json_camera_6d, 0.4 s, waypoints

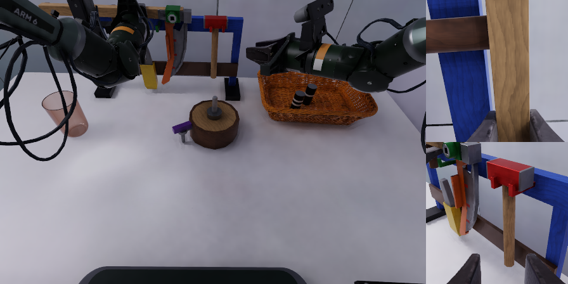R 95 -201 505, -75 -35 57, 65 -54 53, 29. L -166 -294 529, -1 -76 65, 4 -65 -76, 20. Camera 439, 3 -65 -76
{"right": {"position": [0.095, -0.201, 0.505], "rotation": [-0.122, -0.766, -0.631, 0.654, -0.540, 0.529], "gripper": 0.029}, "left": {"position": [-0.166, -0.294, 0.529], "rotation": [-0.999, -0.020, -0.032, 0.037, -0.651, -0.758], "gripper": 0.020}}

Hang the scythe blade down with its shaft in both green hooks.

{"right": {"position": [0.095, -0.201, 0.505], "rotation": [-0.122, -0.767, -0.631, 0.654, -0.540, 0.530], "gripper": 0.030}, "left": {"position": [-0.168, -0.283, 0.542], "rotation": [-1.000, -0.015, -0.027, 0.030, -0.657, -0.753], "gripper": 0.000}}
